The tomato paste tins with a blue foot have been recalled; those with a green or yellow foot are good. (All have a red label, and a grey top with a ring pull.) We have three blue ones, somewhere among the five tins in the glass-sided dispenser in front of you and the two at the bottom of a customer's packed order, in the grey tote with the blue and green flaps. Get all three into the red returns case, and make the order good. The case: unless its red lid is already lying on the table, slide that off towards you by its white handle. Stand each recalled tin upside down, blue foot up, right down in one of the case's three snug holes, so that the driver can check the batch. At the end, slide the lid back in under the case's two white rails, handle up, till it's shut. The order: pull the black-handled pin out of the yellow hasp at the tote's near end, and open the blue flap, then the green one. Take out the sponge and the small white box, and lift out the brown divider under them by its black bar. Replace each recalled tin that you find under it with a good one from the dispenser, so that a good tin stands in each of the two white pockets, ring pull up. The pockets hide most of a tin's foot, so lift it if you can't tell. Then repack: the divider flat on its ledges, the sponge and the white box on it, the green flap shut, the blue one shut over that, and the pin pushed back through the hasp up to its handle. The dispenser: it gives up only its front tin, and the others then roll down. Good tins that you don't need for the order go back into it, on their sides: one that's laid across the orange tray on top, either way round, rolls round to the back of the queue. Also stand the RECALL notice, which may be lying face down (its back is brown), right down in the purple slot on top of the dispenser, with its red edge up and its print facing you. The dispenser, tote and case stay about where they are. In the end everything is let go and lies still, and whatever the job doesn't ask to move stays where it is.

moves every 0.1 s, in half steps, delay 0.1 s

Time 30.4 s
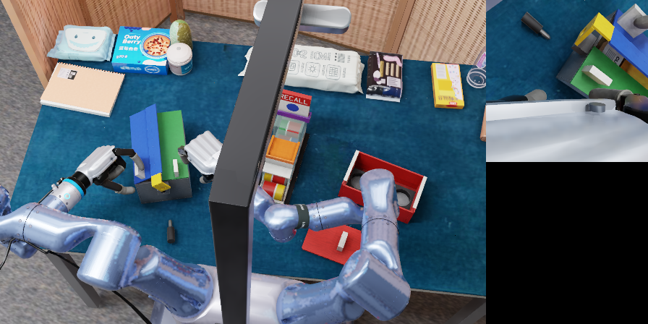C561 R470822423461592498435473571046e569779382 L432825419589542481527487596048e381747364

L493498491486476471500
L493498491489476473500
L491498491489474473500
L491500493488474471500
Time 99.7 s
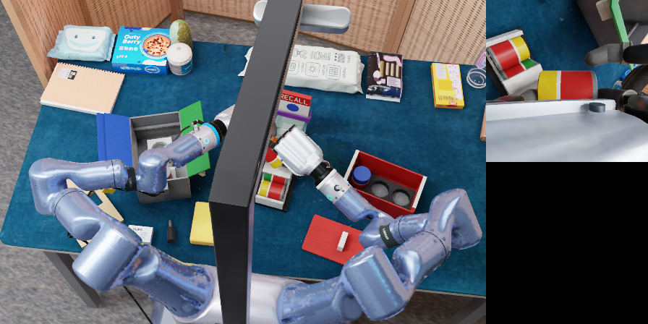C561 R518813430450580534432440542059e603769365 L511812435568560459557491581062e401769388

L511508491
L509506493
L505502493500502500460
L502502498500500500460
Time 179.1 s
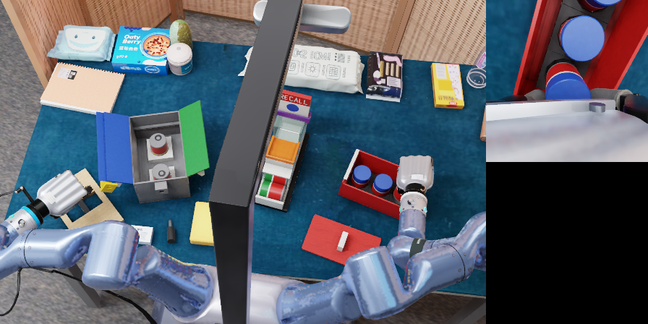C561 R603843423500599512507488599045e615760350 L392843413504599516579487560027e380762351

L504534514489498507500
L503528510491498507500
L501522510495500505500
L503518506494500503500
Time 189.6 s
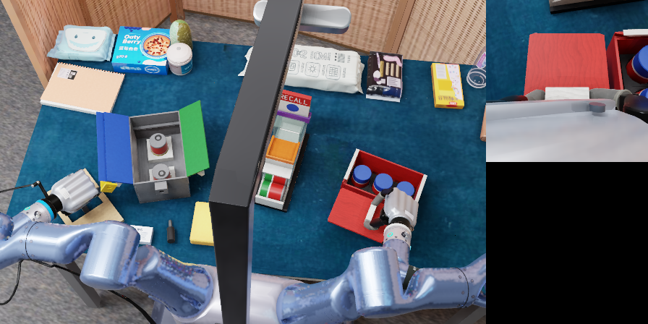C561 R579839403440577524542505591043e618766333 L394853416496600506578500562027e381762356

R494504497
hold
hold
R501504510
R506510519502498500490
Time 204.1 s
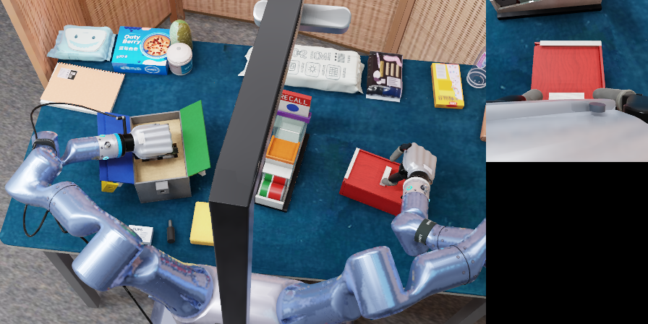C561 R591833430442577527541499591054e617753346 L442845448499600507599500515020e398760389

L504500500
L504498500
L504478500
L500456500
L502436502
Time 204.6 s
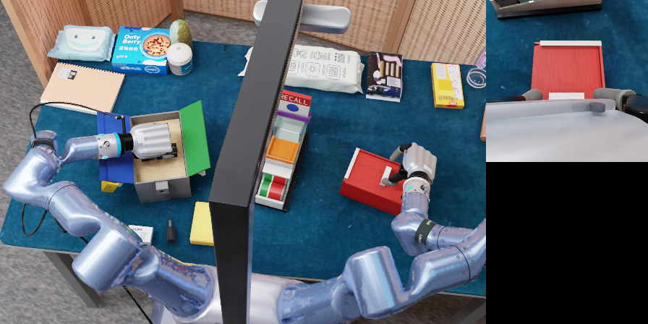C561 R591833430442577527541499591054e617753346 L442842447499600507599500515020e398757388

L506424501
L510450501
L510482499
L508500497
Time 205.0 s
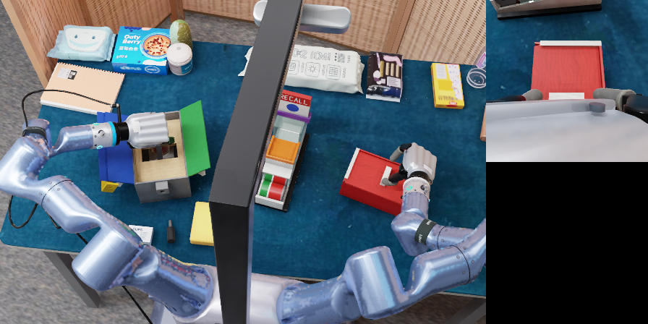C561 R591833430442577527541499591054e617753346 L441832448499600507599500515020e395747388

L506498499
L504498501
L504498501
L502498502
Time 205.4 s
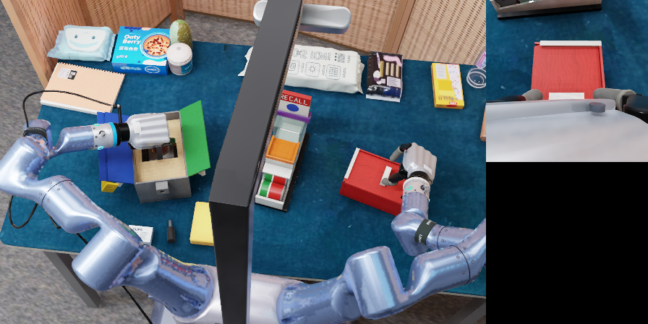C561 R591833430442577527541499591054e617753346 L442832447499600507599500515020e395747387

L502498502
L504498501
L504498501
L504498501
L504498501
L504496501
L509488473502500498540
L513478444503498496540
L517476427501498494540
L517482425501500494525
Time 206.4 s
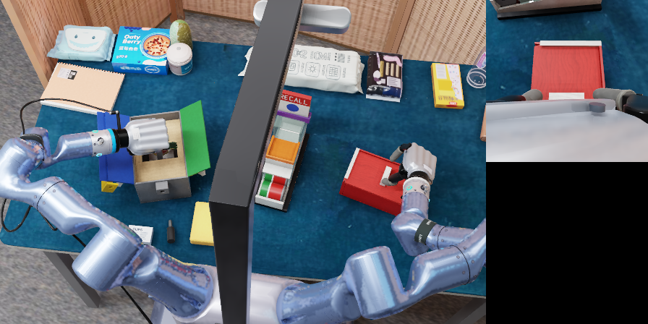C561 R591833430442577527541499591054e617753346 L442829441500600510599499516060e392743383

L515486426503500496514
L512488432503500496505
L508496431503502496500
L499504430506502497500
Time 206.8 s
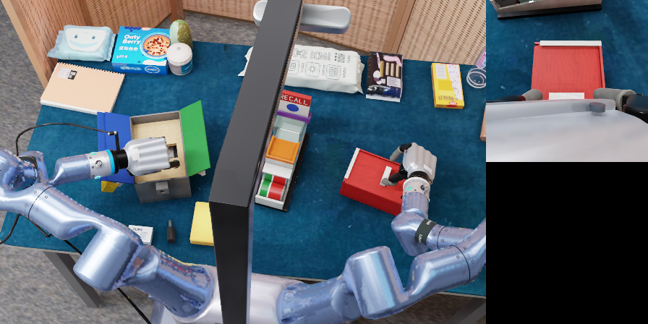C561 R591833430442577527541499591054e617753346 L444827427502599513599496515076e387738376

L499506442
L493516446504500500500
L487528445508500501500
L490528453
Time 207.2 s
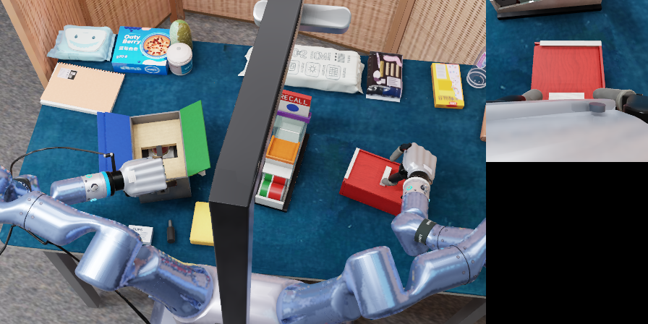C561 R591833430442577527541499591054e617753346 L442830416501598519599496513076e384739369

L485534463504498500500
L478544466508498503500
L474550465507498505500
L484526482
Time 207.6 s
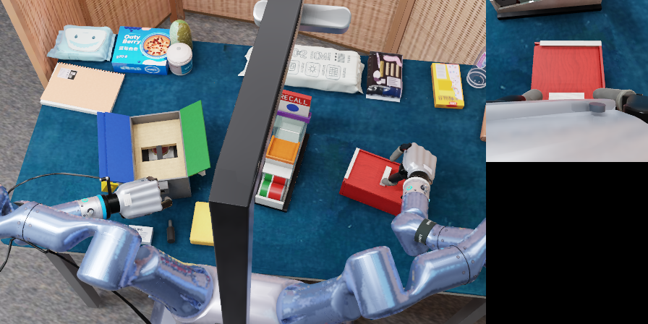C561 R591833430442577527541499591054e617753346 L439838407500597523599497514076e381746364

L487522490502498502500
L487524492504496501500
L484528488
L487522490502498502500
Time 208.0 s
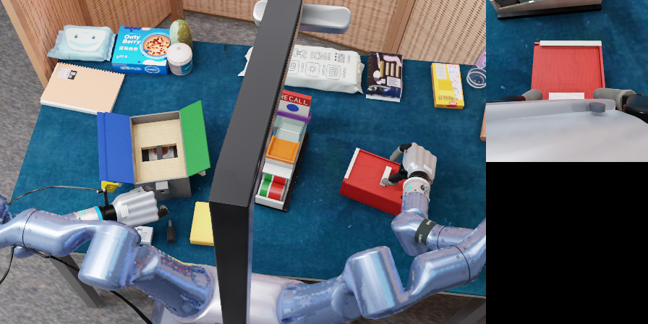C561 R591833430442577527541499591054e617753346 L436843405498597525599498515076e381751361

L489518493
L493514495502498502500
L494512497
L493512495
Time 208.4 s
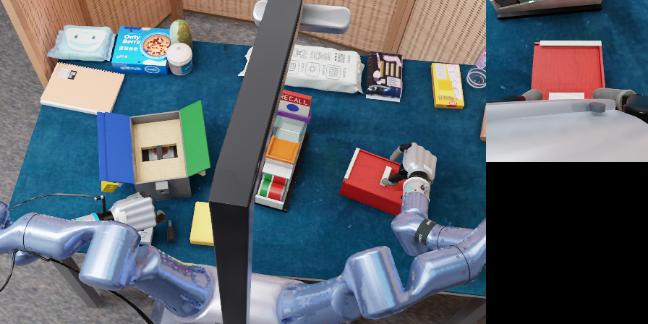C561 R591833430442577527541499591055e617753346 L434847403496596526599499516076e380754360

L493512495502498502500
L493512495
L496508499
hold
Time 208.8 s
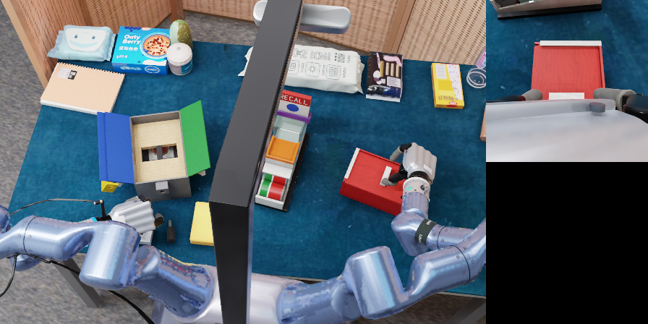C561 R591833430442577527541499591055e617753346 L433849402495596527598500517076e380756358

hold
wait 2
L500512480
L497524458
L495540462
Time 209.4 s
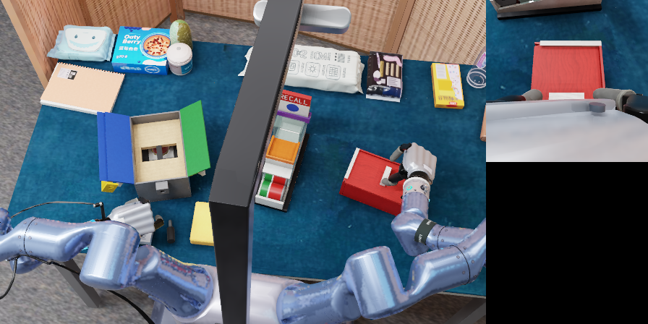C561 R591833430442577527541499591055e617753346 L433851400496596528598500517076e380758357

L494546483
L495540495
L496532497
L498516500500500502462
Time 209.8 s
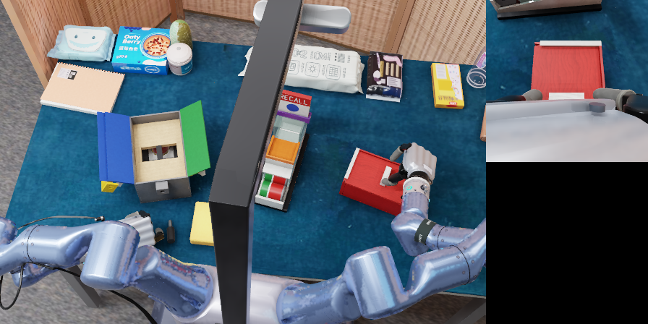C561 R591833430442577527541499591055e617753346 L432859396496596527598500517076e382766355

L498506500500500502462
L498500500500500500484
L498500500500500500488
L500500500500500500488
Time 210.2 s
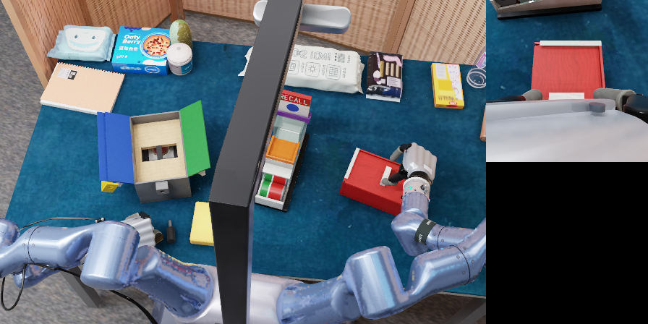C561 R591833430442577527541499591055e617753346 L432860396495596527598500517059e382767355

L500500500500500500488
L500490500
L500478500
L502464500
L502454500
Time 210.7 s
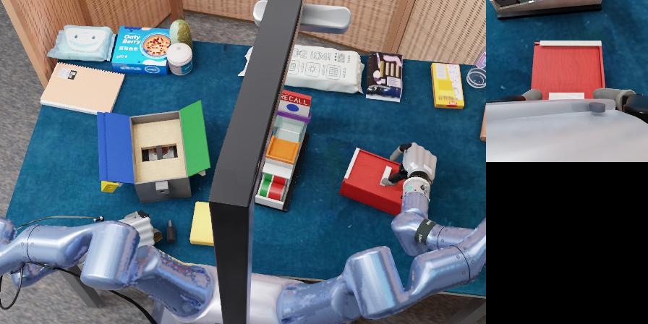C561 R591833430442577527541499591055e617753346 L432857396495596527599500517059e381764355

L502470502
L502488504
hold
hold
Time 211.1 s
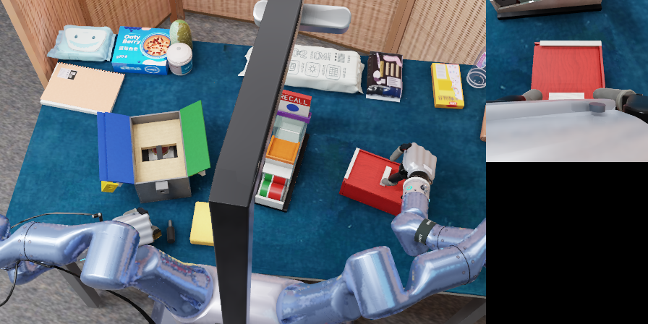C561 R591833430442577527541499591055e617753346 L432853396495596527598500517059e380759355

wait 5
L512460515500490498490
L522418530500482496490
L533402540499480492490
L533410542497480492490
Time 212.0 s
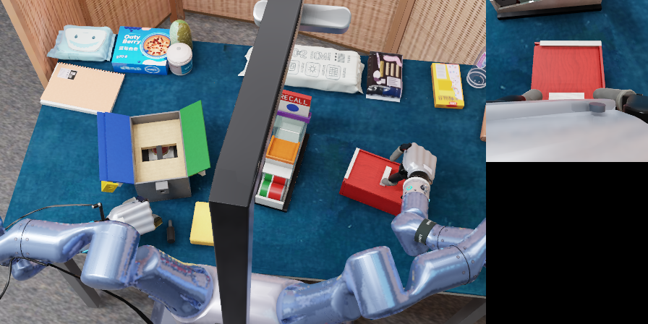C561 R591833430442577527541499591055e617753346 L433842400494596527597499526059e379751354

L528426551497480494490
L525438557500482496490
L520456564500486498490
L516468567500488498490
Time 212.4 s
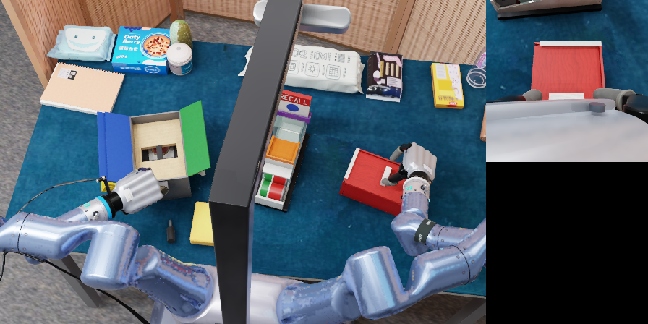C561 R591833430442577527541499591055e617753346 L437829412492597525592497540059e379740354

L510480551500490500490
L506490552500492500490
L504498562500490500490
L502498568500490502490
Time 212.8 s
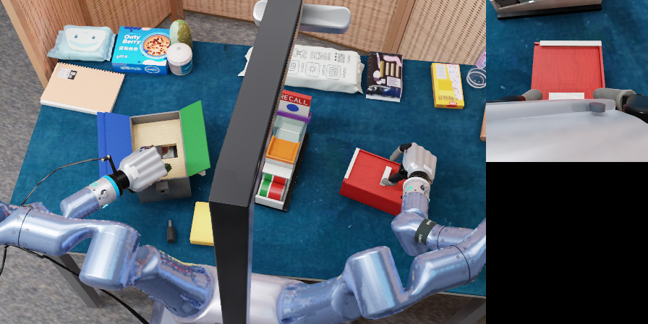C561 R591833430442577527541499591055e617753346 L439825424491597523588497547059e380738358

L500504568500492502490
L499506573500492504490
L497508575500490504490
L499504544
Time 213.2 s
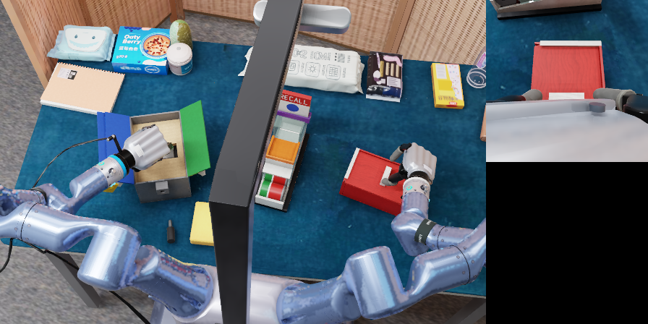C561 R591833430442577527541499591055e617753346 L439826438488597522585498553059e381742363

L499504544502496502490
L495510561500492502490
L497508573500490502490
L497518571500490504490
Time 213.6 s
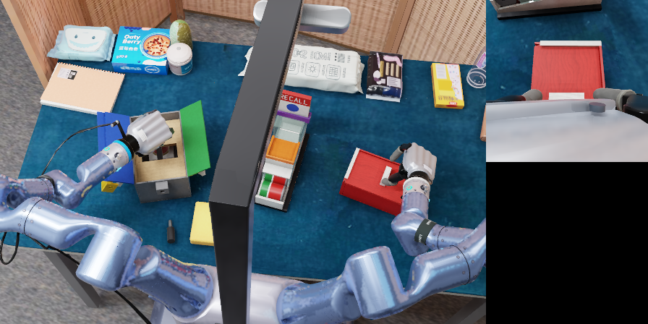C561 R591833430442577527541499591055e617753346 L439827449486597522582499558059e383746369

L496528567500492504490
L497542545
L495550525502496502490
L495548509
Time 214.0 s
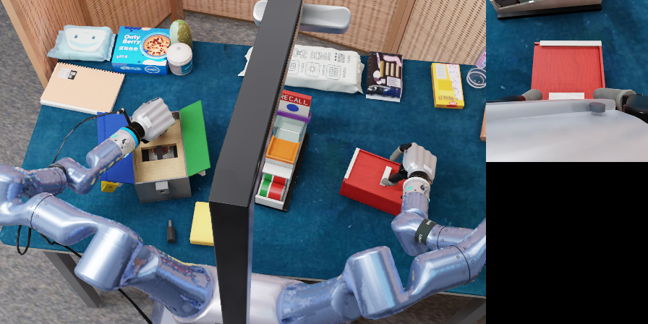C561 R591833430442577527541499591055e617753346 L439833459483596521579500561059e386752375

L494538503
L496520502500500500524
L498508500500500500524
L498500502500500500513
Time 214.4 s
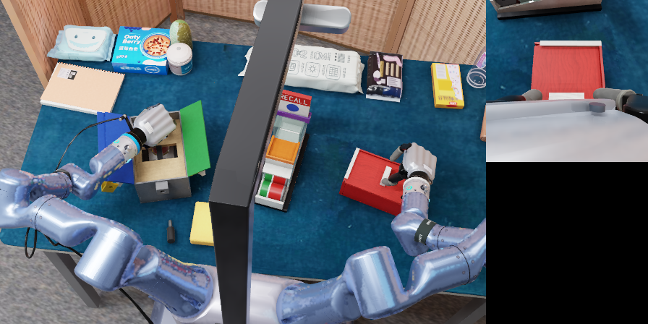C561 R591833430442577527541499591055e617753346 L438840460483596521579500562065e388758376

L500502500500500500505
hold
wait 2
L498484500
L498464500
